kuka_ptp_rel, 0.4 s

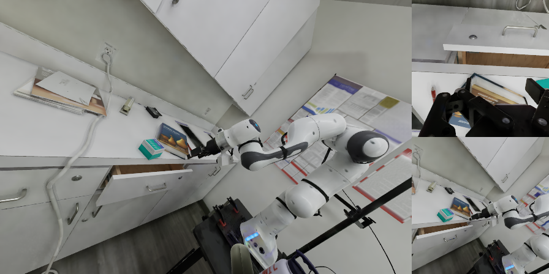R joints 0 -2 30 -147 -36 162 60, 450 257 79, 38 -1 -93, -2 100 -2, 88. Camera 156 789 374, 49 -83 -26, -59 -54 61

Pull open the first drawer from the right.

PTP_REL {A1 4.36, A2 8.33, A3 -0.32, A4 6.66, A5 -16.88, A6 -3.97, A7 18.86}
